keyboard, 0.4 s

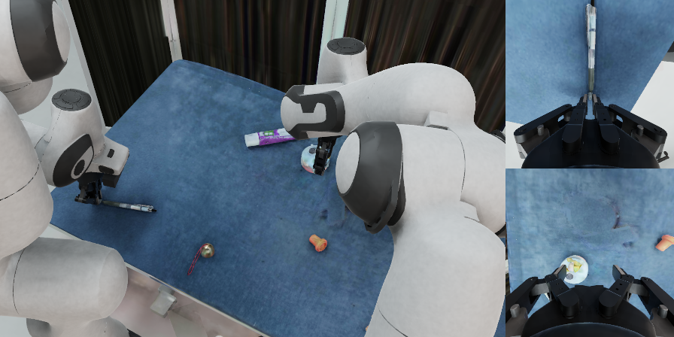R 169 907 730, 0 100 0, -34 0 -94, 85. L -372 964 658, -12 99 2, -18 0 -98, 9. Camera 986, 0 79 61, 100 0 0

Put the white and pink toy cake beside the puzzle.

R> a7 f6 w29 L> x9
